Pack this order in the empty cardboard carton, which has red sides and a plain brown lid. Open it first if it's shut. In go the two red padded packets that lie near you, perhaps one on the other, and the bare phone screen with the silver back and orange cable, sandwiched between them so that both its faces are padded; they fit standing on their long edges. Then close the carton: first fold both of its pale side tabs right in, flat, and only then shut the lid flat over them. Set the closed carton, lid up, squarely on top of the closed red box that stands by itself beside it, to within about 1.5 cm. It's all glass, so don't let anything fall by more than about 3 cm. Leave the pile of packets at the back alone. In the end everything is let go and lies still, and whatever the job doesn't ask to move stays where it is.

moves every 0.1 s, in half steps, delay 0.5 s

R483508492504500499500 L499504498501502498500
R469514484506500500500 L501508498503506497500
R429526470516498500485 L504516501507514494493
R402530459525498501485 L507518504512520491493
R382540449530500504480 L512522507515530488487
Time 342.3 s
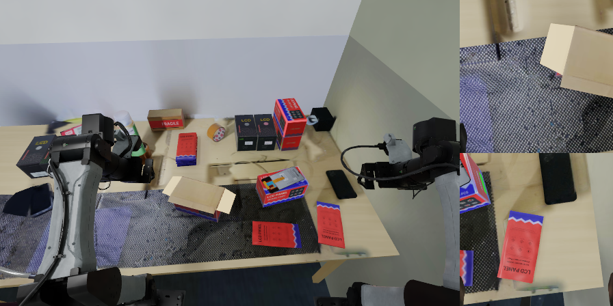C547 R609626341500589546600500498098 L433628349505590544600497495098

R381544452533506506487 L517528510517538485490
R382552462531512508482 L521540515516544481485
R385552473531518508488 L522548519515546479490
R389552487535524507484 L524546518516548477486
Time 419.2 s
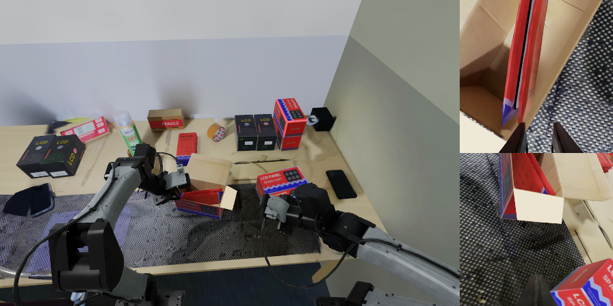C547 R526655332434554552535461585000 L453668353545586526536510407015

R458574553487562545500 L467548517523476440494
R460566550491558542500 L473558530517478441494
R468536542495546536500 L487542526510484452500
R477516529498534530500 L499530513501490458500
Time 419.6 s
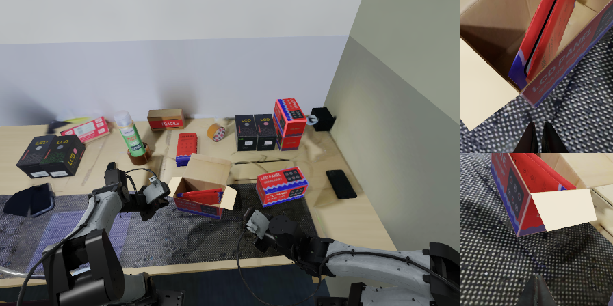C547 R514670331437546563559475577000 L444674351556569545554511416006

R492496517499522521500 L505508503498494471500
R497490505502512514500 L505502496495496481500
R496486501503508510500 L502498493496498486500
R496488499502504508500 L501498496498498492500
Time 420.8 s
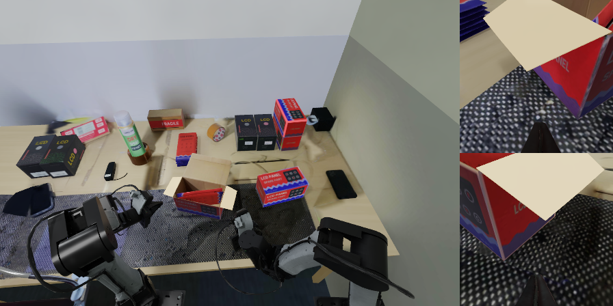C547 R506687341456537582588499548000 L435686359565537566571501429000

R496494501
R496496501
R496496501
R496496501
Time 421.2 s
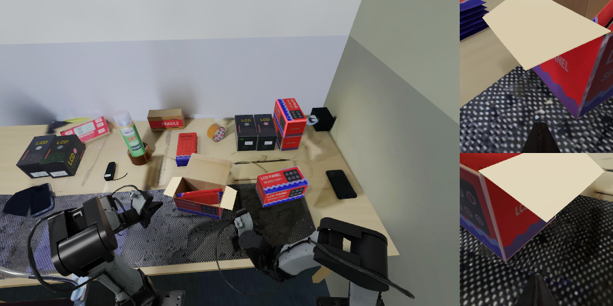C547 R505687341455536582588499548000 L436687358566536566571500429000

R496496501
R496496501
R496496501
R496496499
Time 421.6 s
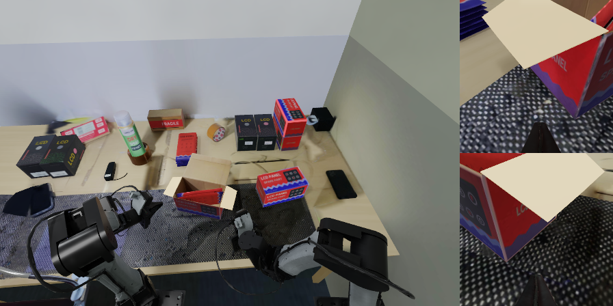C547 R505687341455536582588500548000 L436686358566536566571500430000

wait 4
R499504513499500498500 L507502504499502502500
R500506523499498496500 L515506510
R494506539 L529504521499500502500
R487506551499494496500 L541506530494498502500
R486498554498492494500 L538482541494494500500
R488492549498490494500 L524458551498492501500
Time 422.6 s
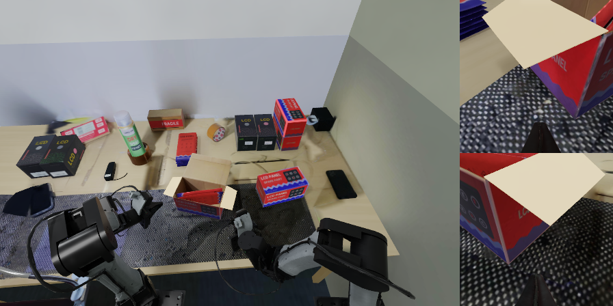C547 R505686341455535582588500548000 L435686358566536566571500430000

R502468524499490496500 L502442537500492500500
R519450503499492498500 L486434525502494501500
R509418502503486497500 L497428518506506507500
R497394511508482498500 L511426518509516512500
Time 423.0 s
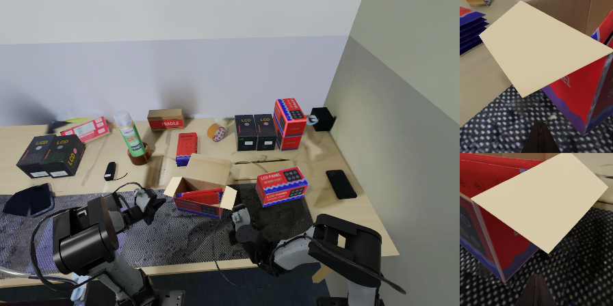C547 R503686348456535583588501547000 L440685363566534567570506429000

R489406520510468485500 L518438522510530520500
R484416523512458476500 L521448525511542526500
R483428521514448467500 L526456528518554536500
R478434517515442463500 L527466530524560543500
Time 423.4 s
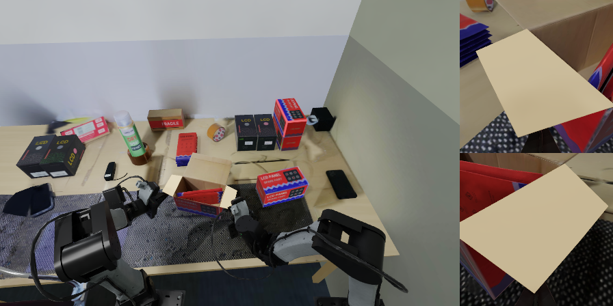C547 R503680350455537581587499549000 L441678365565536567572500430000

R471460516513438457500 L528474528529566546500
R469484515510434454500 L528478528529568546500
R468488513511432456500 L528486526529568544500
R470494512509432456500 L529494523526568543500
